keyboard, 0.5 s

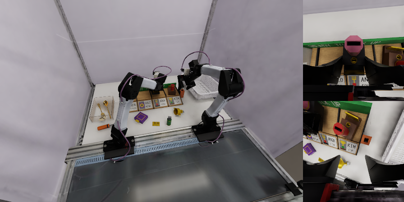R 261 611 818, -40 82 41, 88 20 44, 89. L 29 651 877, -15 47 87, 99 3 15, 66. Camera 756, 0 68 74, 100 0 0

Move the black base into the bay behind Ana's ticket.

L> f18 s1 k1 j1 x41
